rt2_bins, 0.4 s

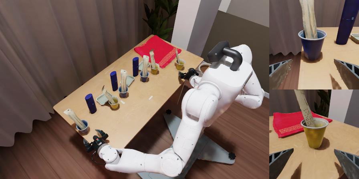R 298 -332 55, 76 -54 -35, -58 -81 -1, 81. L 442 536 49, 93 -9 -35, -10 -100 1, 80. Camera -68 697 1082, 41 -47 -78, -75 -66 0

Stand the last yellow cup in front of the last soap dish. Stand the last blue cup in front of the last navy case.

0 165 99 121 127 129 126 0 172 124 120 129 129 126 0
